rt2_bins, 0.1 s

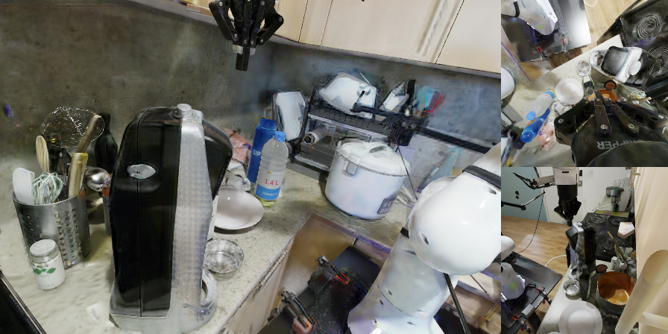R 361 201 492, 0 -2 -100, 25 97 -2, 0. Camera 31 524 512, 58 -70 -42, -71 -69 17

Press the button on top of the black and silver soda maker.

0 127 137 128 128 128 128 255
